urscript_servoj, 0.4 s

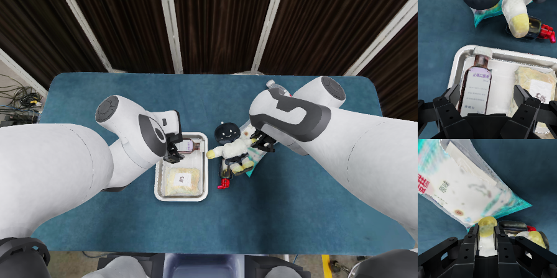R joints 13 6 -6 -142 35 142 15, 453 -146 119, -5 34 -94, -99 -13 0, 19. L joints -3 3 -13 -151 -54 156 66, 426 108 104, 9 -38 -92, -98 -22 0, 76. Camera 161 0 868, 36 1 -93, 6 -100 1
servoj([0.2351, 0.0965, -0.1091, -2.4828, 0.6178, 2.4815, 0.2704]) # right
rq_move(199) # right
servoj([-0.0491, 0.0516, -0.2239, -2.6324, -0.9442, 2.7199, 1.1566]) # left
rq_move(28) # left

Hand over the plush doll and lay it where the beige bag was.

servoj([0.2969, 0.0942, -0.0543, -2.5049, 0.6999, 2.5914, 0.4644]) # right
rq_move(255) # right
servoj([-0.0123, 0.0083, -0.2184, -2.6659, -1.2398, 2.6340, 1.4091]) # left
rq_move(27) # left
